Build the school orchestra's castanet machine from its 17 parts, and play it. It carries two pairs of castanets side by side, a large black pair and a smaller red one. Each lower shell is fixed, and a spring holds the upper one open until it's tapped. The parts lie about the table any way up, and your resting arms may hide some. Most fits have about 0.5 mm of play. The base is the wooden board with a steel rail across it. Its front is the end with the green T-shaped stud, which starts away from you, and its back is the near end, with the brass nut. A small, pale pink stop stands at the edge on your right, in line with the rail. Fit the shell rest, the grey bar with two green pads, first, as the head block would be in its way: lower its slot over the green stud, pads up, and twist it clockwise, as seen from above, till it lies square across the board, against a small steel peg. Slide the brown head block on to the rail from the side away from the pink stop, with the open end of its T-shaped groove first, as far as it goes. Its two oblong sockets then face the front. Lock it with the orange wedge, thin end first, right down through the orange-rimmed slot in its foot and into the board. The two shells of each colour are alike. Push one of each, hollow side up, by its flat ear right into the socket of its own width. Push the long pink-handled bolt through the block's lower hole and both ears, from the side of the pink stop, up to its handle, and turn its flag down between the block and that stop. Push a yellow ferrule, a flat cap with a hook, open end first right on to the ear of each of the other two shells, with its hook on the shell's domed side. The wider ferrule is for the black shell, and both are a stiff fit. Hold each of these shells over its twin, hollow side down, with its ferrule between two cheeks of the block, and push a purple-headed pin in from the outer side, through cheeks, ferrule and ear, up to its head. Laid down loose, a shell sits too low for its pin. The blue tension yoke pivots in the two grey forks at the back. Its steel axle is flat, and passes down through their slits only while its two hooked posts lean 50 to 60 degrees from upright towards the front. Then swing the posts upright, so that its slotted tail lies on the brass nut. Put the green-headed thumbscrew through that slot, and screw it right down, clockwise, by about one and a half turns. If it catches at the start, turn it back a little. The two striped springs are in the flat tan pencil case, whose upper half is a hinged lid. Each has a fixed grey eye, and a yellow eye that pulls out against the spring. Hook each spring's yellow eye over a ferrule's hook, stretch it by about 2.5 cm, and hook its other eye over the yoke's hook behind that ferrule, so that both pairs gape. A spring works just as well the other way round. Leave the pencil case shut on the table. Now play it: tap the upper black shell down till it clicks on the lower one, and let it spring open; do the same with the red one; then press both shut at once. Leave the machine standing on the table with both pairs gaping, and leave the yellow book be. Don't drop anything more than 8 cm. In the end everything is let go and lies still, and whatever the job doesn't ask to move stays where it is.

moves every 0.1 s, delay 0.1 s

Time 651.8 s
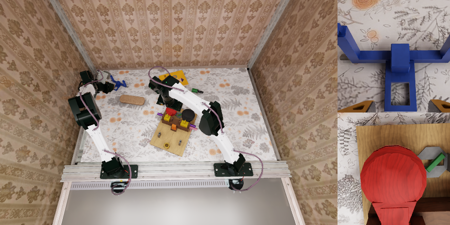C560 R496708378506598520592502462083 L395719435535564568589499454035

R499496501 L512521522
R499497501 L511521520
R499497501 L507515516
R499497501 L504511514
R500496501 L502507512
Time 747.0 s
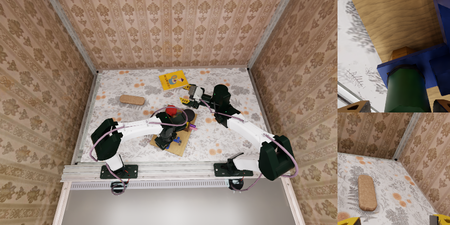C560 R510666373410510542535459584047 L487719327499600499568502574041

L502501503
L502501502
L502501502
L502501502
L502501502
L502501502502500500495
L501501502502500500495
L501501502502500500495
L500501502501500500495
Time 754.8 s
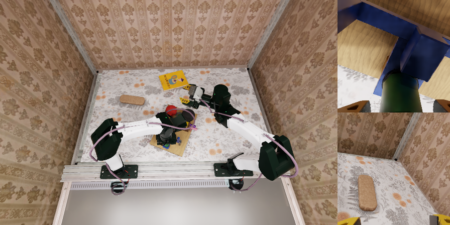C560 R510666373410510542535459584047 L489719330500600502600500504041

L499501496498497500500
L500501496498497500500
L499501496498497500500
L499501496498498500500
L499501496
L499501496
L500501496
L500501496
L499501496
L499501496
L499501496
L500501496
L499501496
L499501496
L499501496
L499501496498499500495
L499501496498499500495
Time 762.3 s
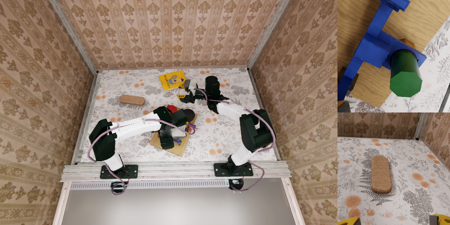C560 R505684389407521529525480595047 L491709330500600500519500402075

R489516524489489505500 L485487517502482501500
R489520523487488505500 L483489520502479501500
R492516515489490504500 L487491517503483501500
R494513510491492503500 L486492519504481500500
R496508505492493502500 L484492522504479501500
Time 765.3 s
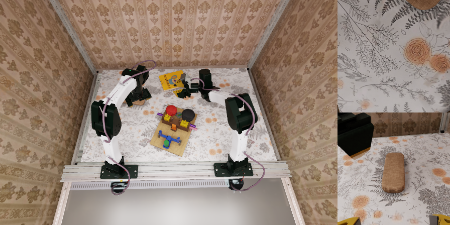C560 R500694401403520511511498599047 L448704387489599509586505551083

L475512527503471506500
L474513526502471506500
L474513526502471506500
L473514526502471506500
L473515524502471506500
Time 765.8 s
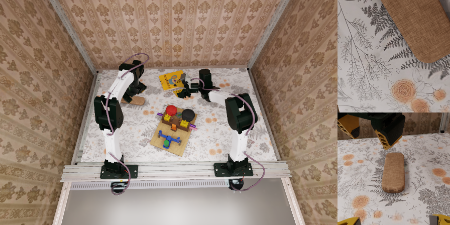C560 R500694401403520511511498599047 L440705398485598510563502577083

L474516522502472506500
L476516519501475506500
L478515515500479505500
L481515512500482505500
L482515509499485505500
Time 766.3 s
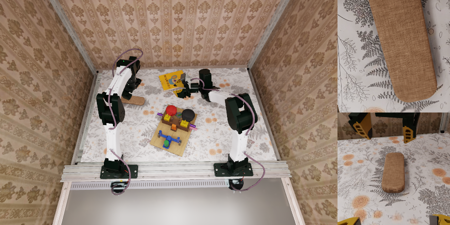C560 R500694401403520511511498599047 L434707406482598510538498592083

L484515508498487506500
L485515507498489506500
L485515505498490506500
L485515504498490506500
L484514506498490506500
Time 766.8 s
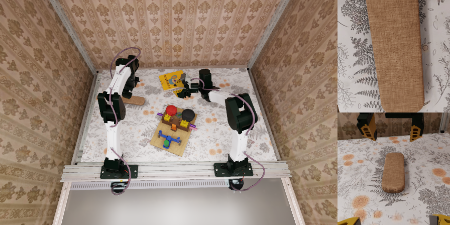C560 R500694401403520511511498599047 L432709409480598509525497597083

L486514505498492505500
L487514502497494505500
L489514499496496505500
L490513499496497505500
L491513500496498505500
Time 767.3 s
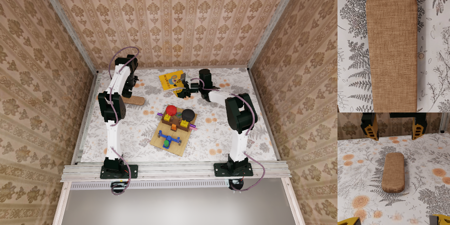C560 R500694401403520511511498599047 L430709410479597509519495598083

L491513499496498505500
L491514499497498505500
L491514499497498505500
L490514499497498505500
L491514499497499505500
L491514499497499505500
L491514499497499505500
L491514499497499505500
L490514499497499505500
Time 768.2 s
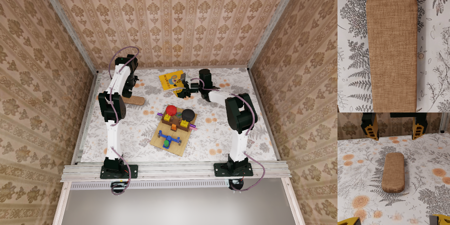C560 R500694401403520511511498599047 L430709410479597508519496598083

L492513500497499505500
L494511501498499504500
L495510501498499503500
L496508501
L497508501
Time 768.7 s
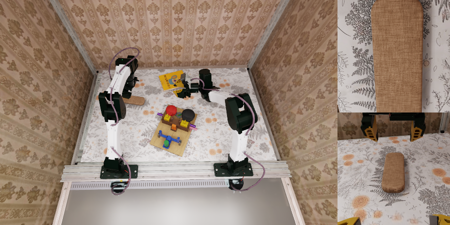C560 R500694401403520511511498599047 L429710410476597506519498598083

L497508501
L497507501
L497507501
L497507501
L497507501
L497507501
L497507501
L497506501
L498503501
L498503501
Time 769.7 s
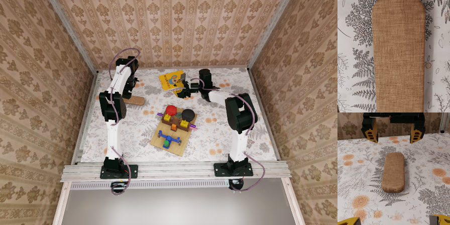C560 R500694401403520511511498599047 L429712410475597505518499598083

L498503501
L498503501
L498503501
L498503501
L498503501
L498503501
L498503501
L498503501
L496506502
L495509502
L491516503
L488524503
L484530504
L483529507502502501500
L488517510504503501500
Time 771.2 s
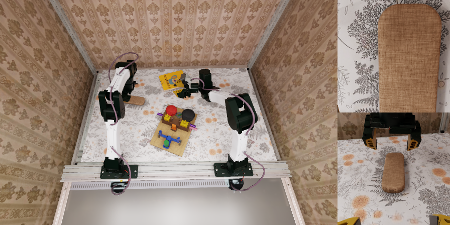C560 R500694401403520511511498599047 L425720409475597501515503599083

L491514511505504501500
L493511511505504500500
L493512508503504500500
L492509508503503500500
L493509507503503500500
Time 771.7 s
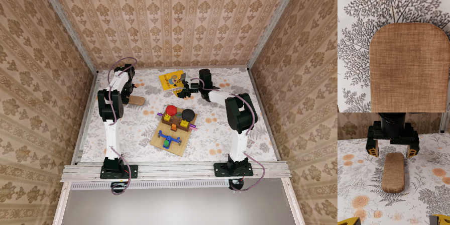C560 R500694401403520511511498599047 L421727410474597503516501599083

L495510504502503500500
L497510503501504500500
L497508504501503500500
L498505504501503500500
L498507503501503500500
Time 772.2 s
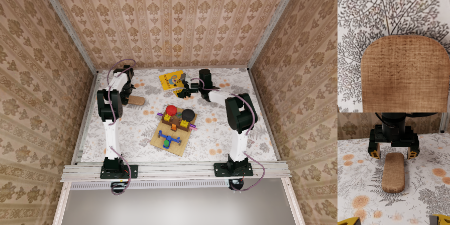C560 R500694401403520511511498599047 L419730411474597505516499599083

L498510502500503501500
L498510501500503501500
L498508501500503501500
L498507501499503500500
L498505501
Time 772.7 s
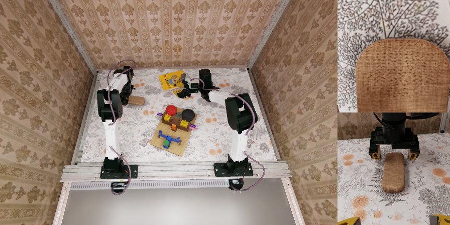C560 R500694401403520511511498599047 L419731412474596506516499599083

L498505501
L499505501
L500505501
L500505501
L500505501
L500504501
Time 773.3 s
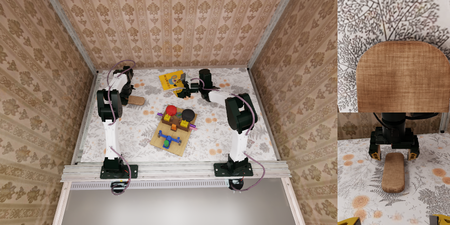C560 R500694401403520511511498599047 L418732412474596505517499599083

L500503501
L500502500
hold
hold
L500501500500500500495
L500501499500500500495
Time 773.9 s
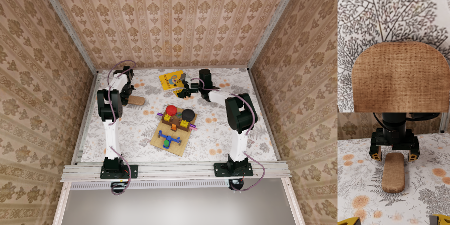C560 R500694401403520511511498599047 L418732412474596506519499598082

L500501499500500500492
L500501499500500500492
L500501499500500500492
L500500499500500500492
L500500499500500500492
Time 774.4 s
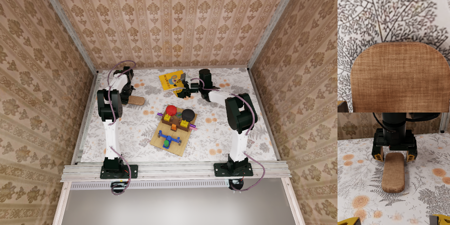C560 R500694401403520511511498599047 L418733412474596506519499598069

L500499500500500500492
L500499500500500500492
L500499499500500500492
L500499499500500500492
L500499499500500500492
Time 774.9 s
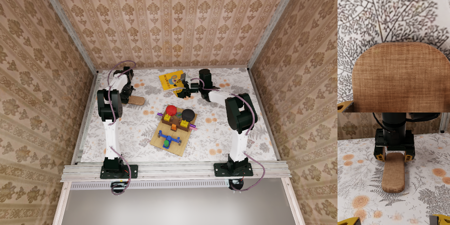C560 R500694401403520511511498599047 L418733412474596506519499598058

L500499499500500500495
L500499499500500500495
L500499499500500500506
hold
hold
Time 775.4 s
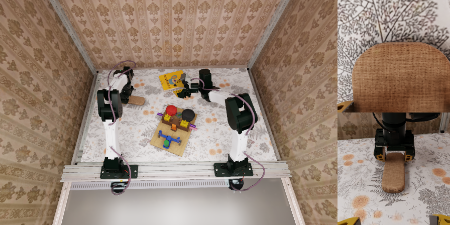C560 R500694401403520511511498599047 L418733412474596506519499598058

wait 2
L500498499
L501497499
L501495499
L502494499
L503492499
L503491499
L504489499
L504489499500501500500
L504488499
L503488499
L503488499
L503488499
L503488499
L502488499
L501489499
L501489500
L501489500
L501489500
L501489500
L501489500
L501489500
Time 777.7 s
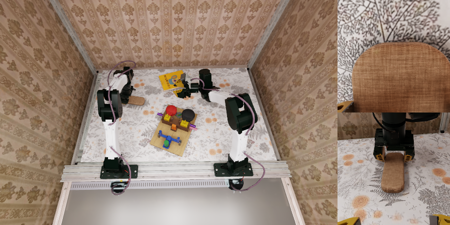C560 R500694401403520511511498599047 L418733412474596505519500598058

L501489501
L501490504
L502491505
L502492506503500500500
L502492506503500500500
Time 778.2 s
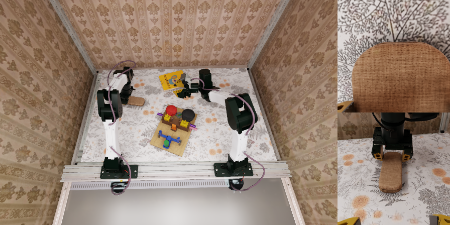C560 R500694401403520511511498599047 L418732410474597503519502598058

L501492506503500500500
L502493506504500500500
L502494507504500500500
L501494507504500500500
L502494507504500500500
L502494507504500500500
L502494507504500500500
L502494507504500500500
L502494507504500500500
L502494507504500500500
L502494507504500500500
L501494506504500500500
L501495506504500500500
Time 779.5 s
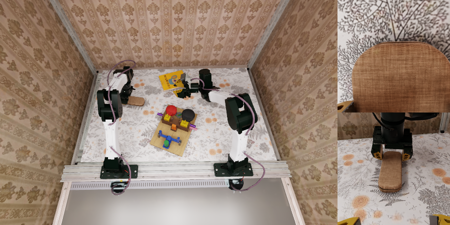C560 R500694401403520511511498599047 L418731410474597502519503598058

L501496506503500500500
L500498505
L500499504
L500500504
L500500503
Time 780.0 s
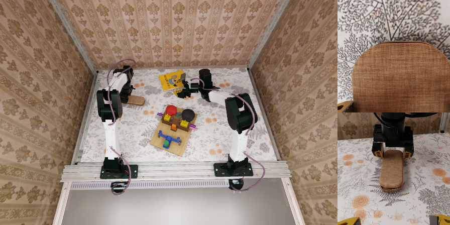C560 R500694401403520511511498599047 L418730411474596504519501598058

L500500503
L500501503
L500501503
L500501503
L500501503
L500501503
L500501503
L500500502500500500500
L500500501497500500500
L500500499494500501500
L499504494490500502500
L498516485484499502500
L498525479480499503500
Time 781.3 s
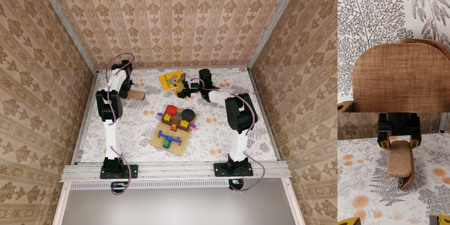C560 R500694401403520511511498599047 L419722416474596510519495598058

L497527477479499503500
L497526475480499503500
L497526474481499503500
L497527475482499503500
L497527477484499502500
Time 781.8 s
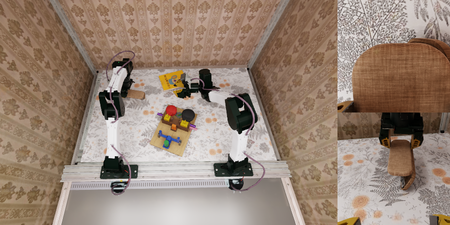C560 R500694401403520511511498599047 L419721416473596504519502598058

L497528478485499502500
L497528479486499502500
L498528479486499502500
L498528479486499502500
L497528479486499502500
L498529479486499502500
L498528479486499502500
L497528479486499502500
L497528479486499502500
L498528479486499502500
L498528480486499502500
L500500500500500500500
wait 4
L500500500
hold
hold
